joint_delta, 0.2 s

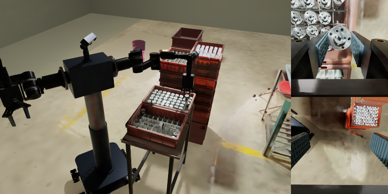R joints 53 -1 -108 102 122 -19, 354 -490 478, 32 2 -95, 61 -77 19, 84. L joints -12 -24 -92 95 -99 75, 318 735 218, 3 2 -100, 78 62 4, 32. Torso joints 351. Base. Head 45 42. Camera 1496 -358 1279, -71 41 -56, 50 87 0

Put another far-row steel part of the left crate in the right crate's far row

L499559472494495407468 B500500500
